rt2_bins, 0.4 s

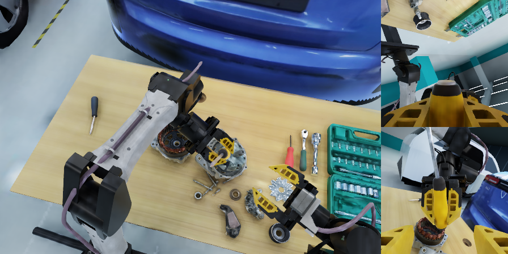R 240 -77 295, 38 92 12, 84 -40 38, 52. L 298 17 246, -21 -82 -53, 80 -45 39, 22. Camera 47 37 824, 46 12 -88, 26 -97 0

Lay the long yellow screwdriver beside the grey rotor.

0 130 135 129 128 128 127 113 125 121 126 128 130 128 255
